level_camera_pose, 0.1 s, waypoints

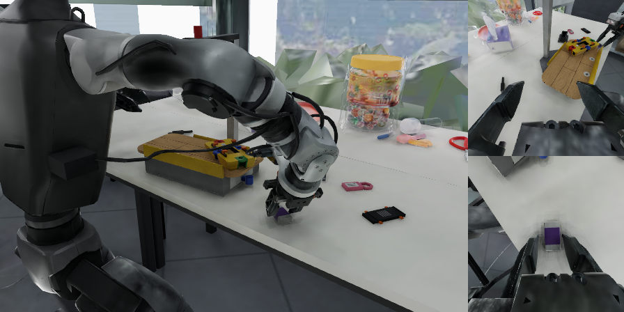R 82 342 575, -17 86 48, 95 2 31, 36. L -215 229 867, 88 48 -2, -2 0 -100, 83. Camera 359, 0 38 92, 100 0 0
R521586394483586548595502531036 L446557467588548498498500400083

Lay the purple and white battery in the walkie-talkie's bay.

R521586394483586548595501531036 L446557467588548497498499400084
